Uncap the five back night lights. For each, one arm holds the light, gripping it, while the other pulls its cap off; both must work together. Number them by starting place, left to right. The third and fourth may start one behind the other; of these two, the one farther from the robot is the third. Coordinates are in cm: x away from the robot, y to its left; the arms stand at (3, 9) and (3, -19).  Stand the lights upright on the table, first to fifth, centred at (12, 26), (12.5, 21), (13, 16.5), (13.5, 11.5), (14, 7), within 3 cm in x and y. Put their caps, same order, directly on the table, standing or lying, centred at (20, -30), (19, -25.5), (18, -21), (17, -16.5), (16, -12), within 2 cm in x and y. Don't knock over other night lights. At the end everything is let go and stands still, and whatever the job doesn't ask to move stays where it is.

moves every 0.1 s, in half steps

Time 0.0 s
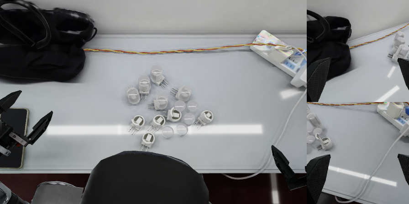C577 R570630262476560576596504528083e562626195 L440628283553528580584498445082e441642217

R484510518502490500465 L523504507500512500471
R471520536504480501465 L548508514500524500471
R448534560506464501479 L583512519498542502484
R431544572506454501500 L608514520499554506500e472488516
R418548578506446501500 L621518514497562508500e463484523
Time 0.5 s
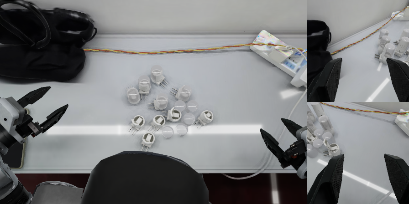C577 R560635273458556571588504548048e565629202 L453631286570531564568498426054e439642221

R411548577502442500500 L626518509497566505500
R408548569500440498500 L623518501497564505500
R406546563495440497500 L621520498495564509500
R402544554493440493500 L615524488496562513500e473484570
R402540550492438489500 L615524482496562515500e478480580
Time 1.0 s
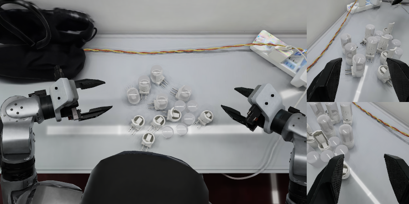C577 R540643288433557547558502581048e569631221 L480635286589538523525500403054e433639234

R400538536490438487500 L613524473494562515500
R406532533492440483500 L611520469496560515500
R422526521492450485500 L585522470496548517500
R439522510492460485500 L565522473496538515500
R468512502495478491500 L534514485499520510500
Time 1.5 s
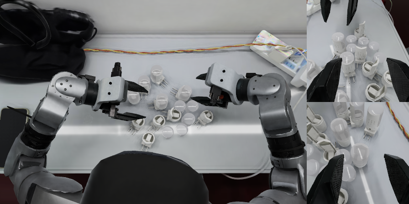C577 R523649294427566517525503597048e567629240 L500638280587547488487499401054e434637251

R486502502499490496500 L513508494499508504500
R496494503
R495488505 L501496504
R494488503 L501494504
R495488505 L501494504
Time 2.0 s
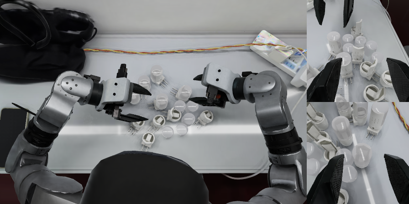C577 R522650294427567514523504597048e567629242 L500639280586548486485497401054e435637252

R494488503 L501494504
R496492503 L500496502
R498494502 L500496502
hold
hold
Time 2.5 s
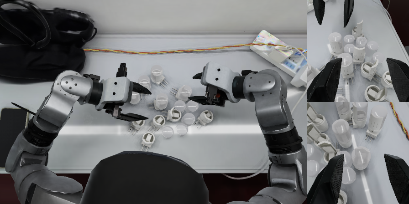C577 R521649294427567515522503598048e567629242 L500639280587548487486498401054e435637252

hold
hold
R492520499
R482536500
R480554501
R482558502
